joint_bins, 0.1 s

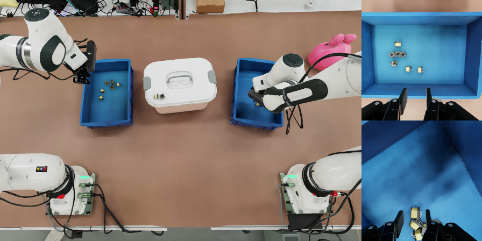R joints 7 4 15 -155 -1 160 -116, 374 -367 50, 1 0 -100, 63 78 1, 39. L joints 0 -16 -12 -146 -4 130 77, 418 439 212, -1 0 -100, -100 -6 1, 34. Camera -87 23 1040, 35 0 -94, 0 -100 -1

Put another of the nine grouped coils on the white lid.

128 128 128 128 128 128 128 109 128 128 128 128 128 128 128 95
